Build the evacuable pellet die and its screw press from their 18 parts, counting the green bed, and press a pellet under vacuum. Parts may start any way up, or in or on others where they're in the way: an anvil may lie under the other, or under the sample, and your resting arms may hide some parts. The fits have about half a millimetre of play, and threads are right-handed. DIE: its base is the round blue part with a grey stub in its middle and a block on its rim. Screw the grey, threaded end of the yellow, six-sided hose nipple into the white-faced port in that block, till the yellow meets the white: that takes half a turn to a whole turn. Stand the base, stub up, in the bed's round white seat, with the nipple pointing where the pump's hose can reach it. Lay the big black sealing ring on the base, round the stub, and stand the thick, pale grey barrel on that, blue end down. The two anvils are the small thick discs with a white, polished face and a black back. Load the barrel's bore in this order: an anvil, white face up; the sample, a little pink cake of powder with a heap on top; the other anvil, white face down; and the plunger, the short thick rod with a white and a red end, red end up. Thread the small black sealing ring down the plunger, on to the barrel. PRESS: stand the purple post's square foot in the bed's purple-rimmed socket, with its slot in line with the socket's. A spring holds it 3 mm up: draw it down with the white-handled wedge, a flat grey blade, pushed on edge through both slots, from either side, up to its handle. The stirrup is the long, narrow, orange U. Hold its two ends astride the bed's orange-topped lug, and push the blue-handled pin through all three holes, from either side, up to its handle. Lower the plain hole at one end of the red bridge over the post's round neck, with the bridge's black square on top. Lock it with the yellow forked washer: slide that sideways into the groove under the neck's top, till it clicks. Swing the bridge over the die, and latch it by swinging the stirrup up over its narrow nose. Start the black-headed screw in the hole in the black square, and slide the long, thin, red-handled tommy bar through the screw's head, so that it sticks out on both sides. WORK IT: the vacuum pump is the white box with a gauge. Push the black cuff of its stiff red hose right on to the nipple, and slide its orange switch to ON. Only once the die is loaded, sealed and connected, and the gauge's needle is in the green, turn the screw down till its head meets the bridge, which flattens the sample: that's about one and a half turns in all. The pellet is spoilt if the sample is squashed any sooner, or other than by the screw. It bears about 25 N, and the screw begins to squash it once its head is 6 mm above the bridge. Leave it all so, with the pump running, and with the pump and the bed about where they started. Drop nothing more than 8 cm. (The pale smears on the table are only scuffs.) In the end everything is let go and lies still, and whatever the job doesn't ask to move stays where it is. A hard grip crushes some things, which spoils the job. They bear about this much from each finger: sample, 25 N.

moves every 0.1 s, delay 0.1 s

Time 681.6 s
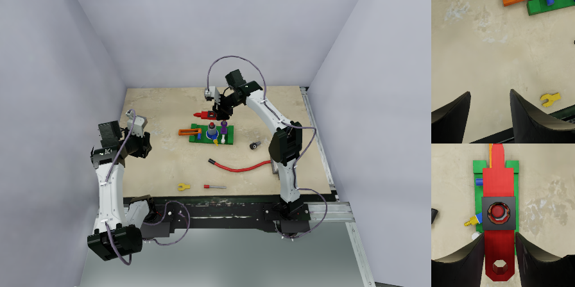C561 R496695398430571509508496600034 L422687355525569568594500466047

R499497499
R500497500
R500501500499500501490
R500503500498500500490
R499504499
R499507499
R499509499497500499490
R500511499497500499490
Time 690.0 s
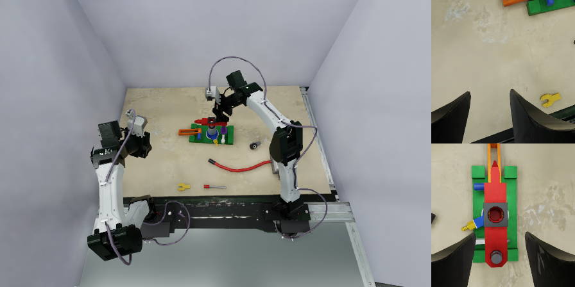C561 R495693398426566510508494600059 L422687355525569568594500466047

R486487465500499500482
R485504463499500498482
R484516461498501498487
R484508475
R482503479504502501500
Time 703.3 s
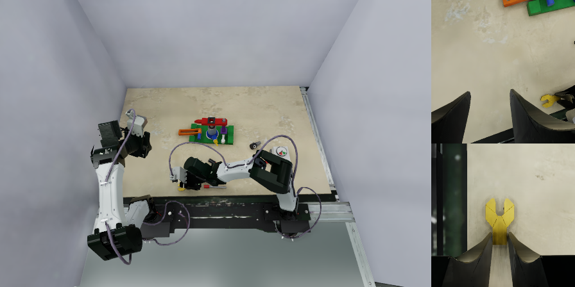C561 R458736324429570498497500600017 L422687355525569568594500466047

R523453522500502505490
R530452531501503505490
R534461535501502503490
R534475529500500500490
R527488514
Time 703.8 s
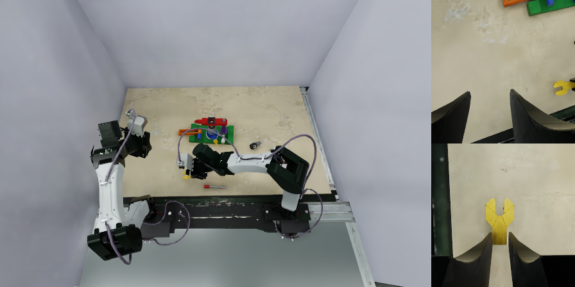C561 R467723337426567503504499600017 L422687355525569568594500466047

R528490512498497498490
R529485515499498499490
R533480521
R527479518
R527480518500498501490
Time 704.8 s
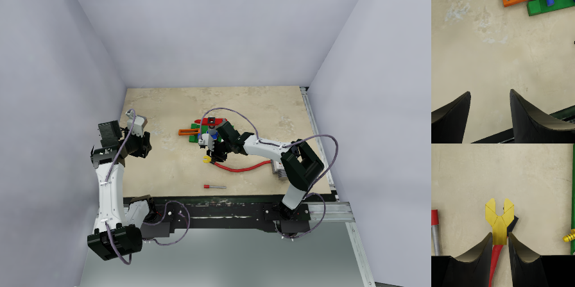C561 R490721355431572504509504600017 L422687355525569568594500466047

R523466525502497503490
R519470521502498503490
R521473520501498502490
R522475518500497502490
R525473522500497502490
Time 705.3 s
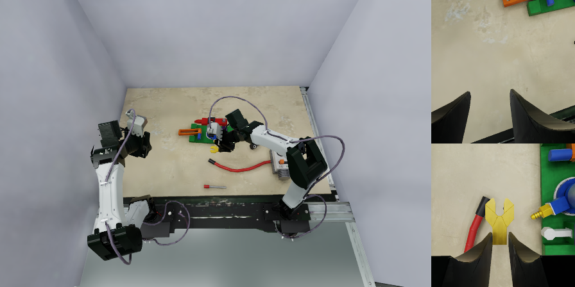C561 R499715365431572505510503599017 L422687355525569568594500466047

R521478519
R522483518499498500490
R522487516497497500490
R525486520496497500490
R521486517497498501490
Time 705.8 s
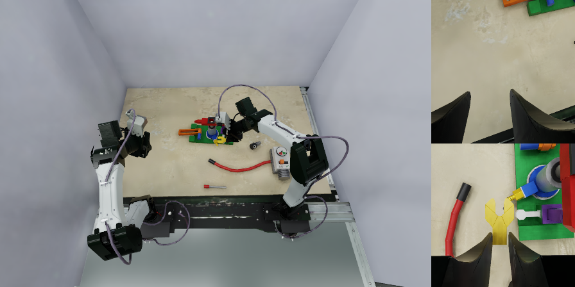C561 R509709376431572508512501599017 L422687355525569568594500466047

R523486517497498500490
R522485515497498500490
R524483519497497501490
R519487513497498501490
R521487513496498501490
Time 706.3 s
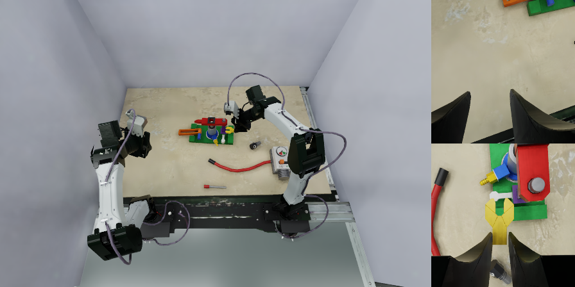C561 R520705388433573510515500599017 L422687355525569568594500466047

R518488510496498501490
R514487509497497502490
R511488509497497502490
R508488508497497502490
R502489505498497503490
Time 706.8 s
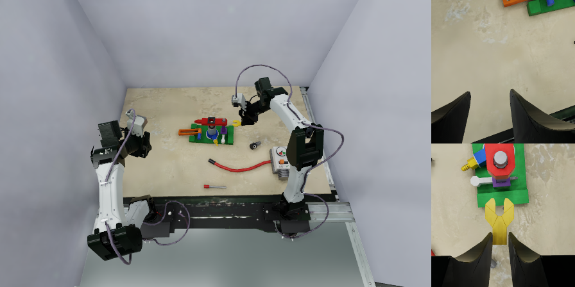C561 R527702395434574510515501599017 L422687355525569568594500466047

R494491500498496503490
R489493495498496504490
R487492496499496504490
R486493496499497504490
R483492497500496504490
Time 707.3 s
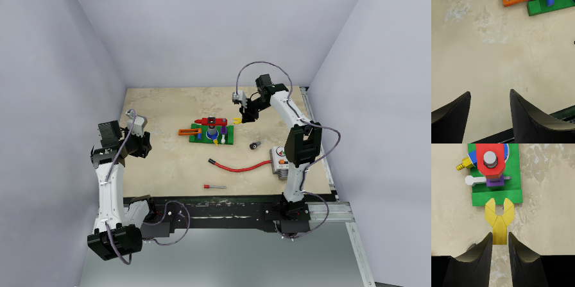C561 R527702396433574509514501599017 L422687355525569568594500466047

R483492497500496504490
R483492498500497504490
R484492498500497504490
R485491499500498505490
R485491499500498505490
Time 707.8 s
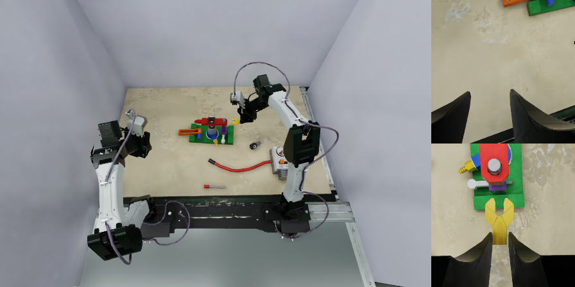C561 R524703396433574507512501599017 L422687355525569568594500466047

R486491499500498505490
R487492499500498504490
R488492498500498504490
R489492498499498504490
R490492498499499504490
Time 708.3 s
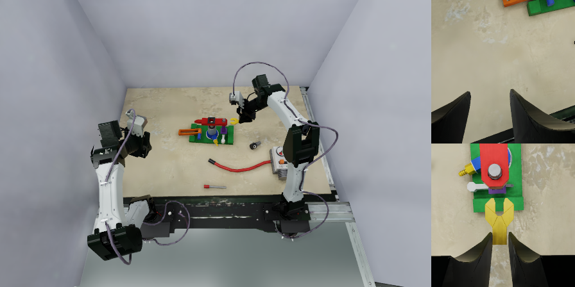C561 R523702396433573508511500599017 L422687355525569568594500466047

R490492498499499504490
R490492498499499504490
R490492498499499504490
R490492497499499504490
R491492497499499504490
R490492497499499504490
R491492497499499504490
R491492497499499504490
R491492496499499503490
R491492496498499503490
R491492496498499503490
R491492496498499504490
R491492496498499503490
R491492496498499503490
R491492496498499503490
R491492496498499503490
R491492496498499503490
R492494496498499503490
R494496495498499503490
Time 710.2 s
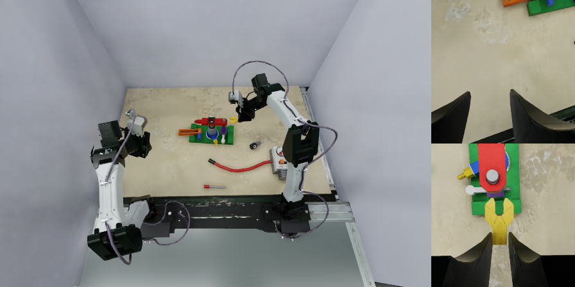C561 R521701397431572508511499599017 L422687355525569568594500466047

R498499496
R499500497
R500500497
R501501497
R501501498
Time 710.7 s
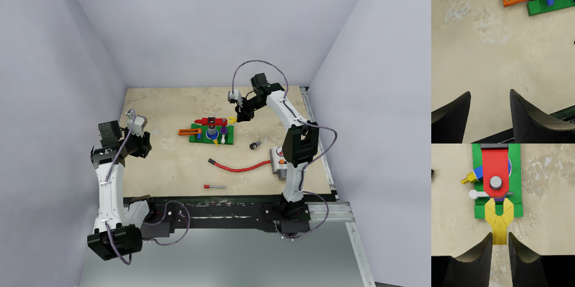C561 R520700396430571507510500599017 L422687355525569568594500466047

R498501498499499500490
R496502498
R494502498500498500490
R494502498
R495502499
R496501501501499501490
R497501502
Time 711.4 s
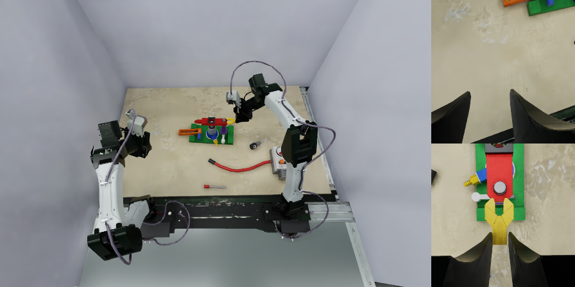C561 R518701396430571505508501600017 L422687355525569568594500466047

R498501502
R498501502
R498501502
R498501502
R499501502
R499501501
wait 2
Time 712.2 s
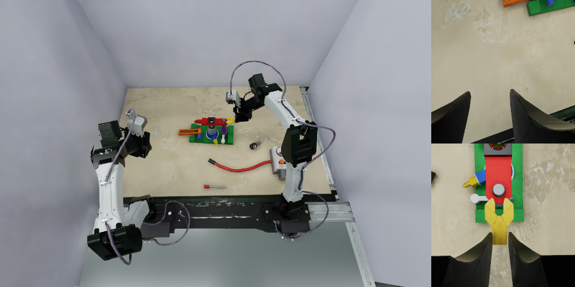C561 R518700396429571506508500600017 L422687355525569568594500466047

R500502500
R500502499
R500502499
R500502499
R500502499
R500502499
R500502499
R500502499
R500502499
R500502499
R500502499
R501502499
R501502499
R501502499
R501502499
R501502499
R501502499
R501502499
R501502499
R501502499
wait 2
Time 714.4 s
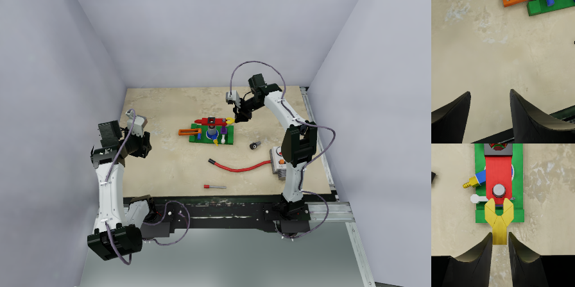C561 R518701396429571506508500600017 L422687355525569568594500466047

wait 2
R500501501
R500502501500500499490
R500503500
R500503500
R500502500
R500502500
R500503500
R500503500
R500502500
R500502500
R500502500
R500502500
R500502500
R500502500
R500502500
R500502500
R501502500
R501502500
R502502500
